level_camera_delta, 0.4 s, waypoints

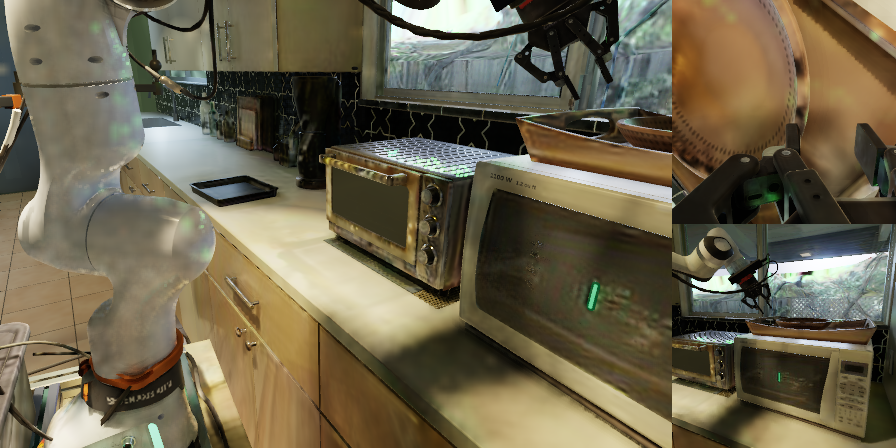R 361 19 645, 50 84 -22, -75 55 36, 40. Camera 685, 0 34 94, 100 0 0

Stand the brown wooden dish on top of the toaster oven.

R514503487499504502499
